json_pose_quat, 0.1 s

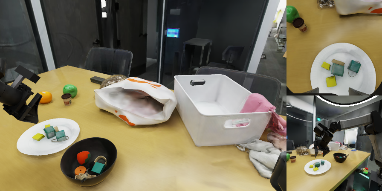R 411 268 121, 65 -4 -76, -20 -97 -13, 62. Camera 90 -300 483, 83 32 -46, 37 -93 1
{"arm": {"position": [0.411, 0.268, 0.121], "rotation": [0.024, -0.930, 0.118, -0.347], "gripper": 0.062}}

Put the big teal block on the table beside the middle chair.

{"arm": {"position": [0.420, 0.268, 0.080], "rotation": [-0.004, -0.936, 0.129, -0.328], "gripper": 0.061}}
